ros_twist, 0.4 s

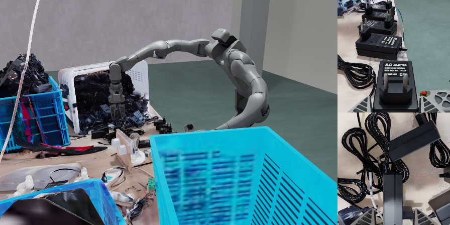R 640 -218 105, 0 0 -100, 99 -13 0, 44. L 321 125 24, -7 -87 -50, -100 8 0, 55. Camera 976 1688 843, -32 -88 -34, -94 34 0

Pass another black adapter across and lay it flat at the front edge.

right_twist: {linear: {x: -0.001, y: 0.011, z: -0.118}, angular: {x: 0.01, y: 0.02, z: 0.01}}
right_gripper: {position: 0.047}
left_twist: {linear: {x: 0.002, y: 0.000, z: -0.004}, angular: {x: 0.00, y: -0.01, z: 0.00}}
left_gripper: {position: 0.070}
